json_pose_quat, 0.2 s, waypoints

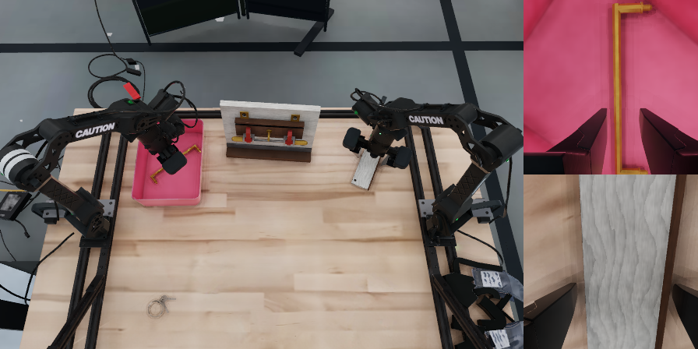R 210 -303 13, 0 0 -100, -42 -91 0, 66. L 207 278 58, 10 -14 -99, -77 -63 1, 21. Camera -305 10 1041, 41 0 -91, 0 -100 -1
{"right": {"position": [0.210, -0.303, 0.013], "rotation": [0.002, 0.977, -0.214, 0.002], "gripper": 0.066}, "left": {"position": [0.207, 0.278, 0.058], "rotation": [0.041, 0.901, -0.426, 0.076], "gripper": 0.021}}

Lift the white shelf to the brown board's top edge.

{"right": {"position": [0.206, -0.302, 0.014], "rotation": [0.008, 0.977, -0.213, 0.032]}, "left": {"position": [0.207, 0.279, 0.058], "rotation": [0.041, 0.900, -0.428, 0.076], "gripper": 0.020}}
